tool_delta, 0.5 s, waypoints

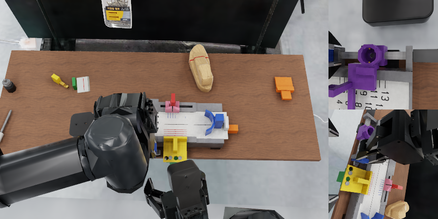R 15 750 193, -24 63 74, 96 2 29, 85. L -34 780 270, 17 99 0, 1 0 100, 20. Camera 936, 0 91 42, 100 0 0

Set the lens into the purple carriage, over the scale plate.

R517556504525493471501 L496500475500500502504
